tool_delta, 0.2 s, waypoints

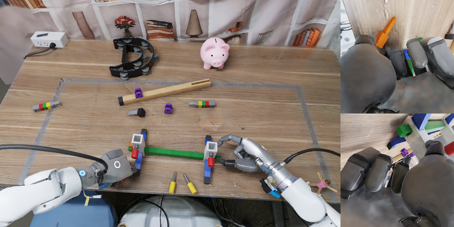R 165 717 298, -86 51 10, -11 0 -99, 41, tips -40 -139 235, -39 -191 235, -9 -140 134, 11 -142 126, 27 -153 114. L -162 771 236, -16 97 18, 71 -1 71, 29, tips -40 150 227, -39 186 228, -13 148 138, 9 151 137, 24 157 119. Camera 786, 0 85 53, 100 0 0

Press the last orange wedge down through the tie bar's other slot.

R500500500500500500503t500500500i500500500l500500500 L499497504502500500489t503505498i502495498
